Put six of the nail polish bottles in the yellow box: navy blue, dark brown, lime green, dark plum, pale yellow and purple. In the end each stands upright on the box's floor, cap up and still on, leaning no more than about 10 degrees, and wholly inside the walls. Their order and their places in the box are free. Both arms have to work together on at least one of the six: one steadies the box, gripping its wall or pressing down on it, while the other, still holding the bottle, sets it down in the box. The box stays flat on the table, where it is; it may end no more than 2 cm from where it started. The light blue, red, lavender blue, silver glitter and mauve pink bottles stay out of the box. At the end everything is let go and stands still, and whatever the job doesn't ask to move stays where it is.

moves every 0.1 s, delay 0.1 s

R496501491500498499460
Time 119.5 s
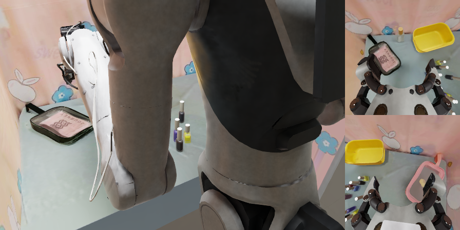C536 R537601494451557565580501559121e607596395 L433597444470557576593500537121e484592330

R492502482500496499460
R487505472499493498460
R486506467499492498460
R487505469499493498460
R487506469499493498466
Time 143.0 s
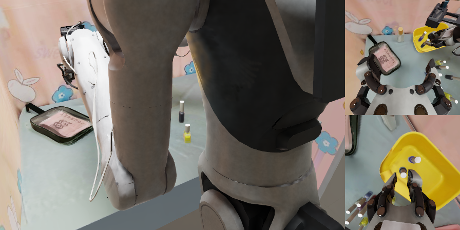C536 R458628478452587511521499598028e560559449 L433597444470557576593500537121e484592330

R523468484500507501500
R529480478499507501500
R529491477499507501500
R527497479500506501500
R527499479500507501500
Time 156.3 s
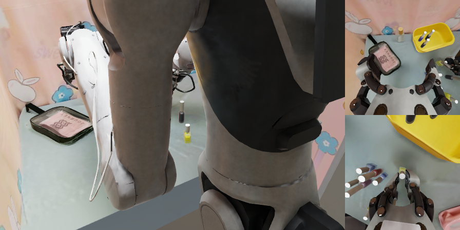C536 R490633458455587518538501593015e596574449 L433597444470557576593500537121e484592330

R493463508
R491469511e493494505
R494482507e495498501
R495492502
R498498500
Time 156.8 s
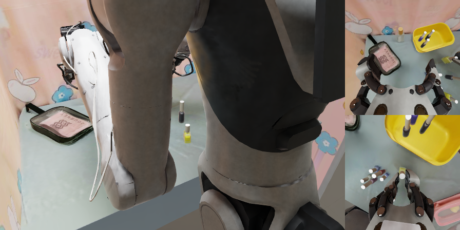C536 R488620462454587518538500592015e594571452 L433597444470557576593500537121e484592330

R498499499
hold
hold
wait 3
R495492507
R489485514
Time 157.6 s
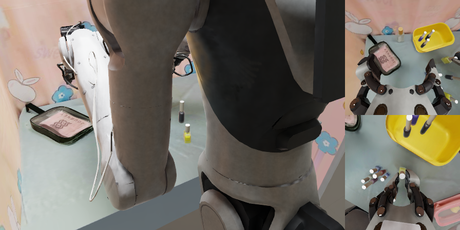C536 R488620461454587518538501593015e593571452 L433597444470557576593500537121e484592330

R481483522
R477486526
R477488526
R476492526
R474496527
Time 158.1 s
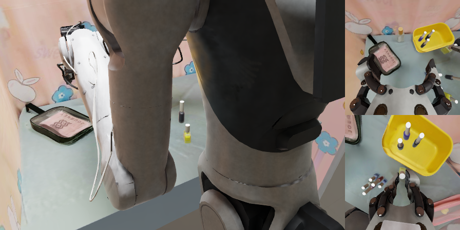C536 R479614473455587518538500593015e584566454 L433597444470557576593500537121e484592330

R475498527
R479509523
R482520520
R486524515
R493525507
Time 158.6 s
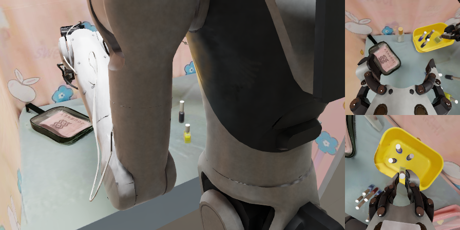C536 R468619485454587518538501593015e572563453 L433597444470557576593500537121e484592330

R497524501
R500525498
R501521498
R501517498
R500511499
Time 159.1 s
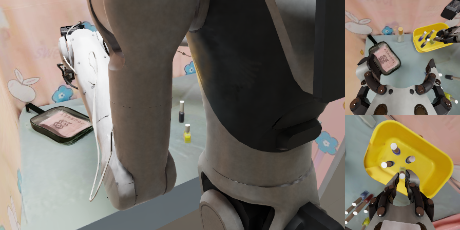C536 R467629487454587519538500592015e567564451 L433597444470557576593500537121e484592330

R500509499
R500508499
R501509498
R501509498
R500509499
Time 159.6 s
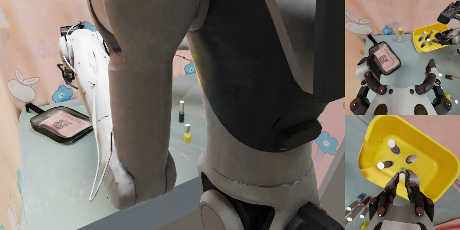C536 R467633487454587519538500592015e567565449 L433597444470557576593500537121e484592330

R500509499
R500506499500500500515
R500503498500499500515
R501502498500499500511
R501502499
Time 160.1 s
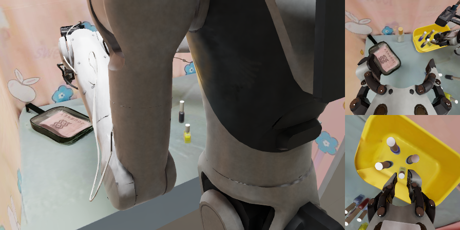C536 R467635486454587518537500593027e566565449 L433597444470557576593500537121e484592330

R501502500
R501502500
R501502500
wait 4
R501490499
R501479499
R505471493500495501500
R510469487500491502500
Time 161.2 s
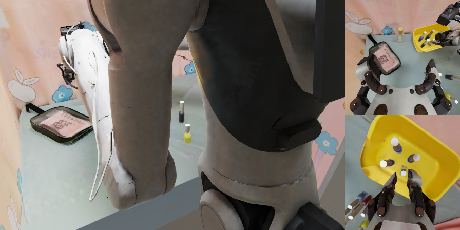C536 R467631484454587517535500594028e568565450 L433597444470557576593500537121e484592330

R511474488500491502500
R515482484500488501500
R519486476500484501500
R514492484500490501500
R515496483499489501500
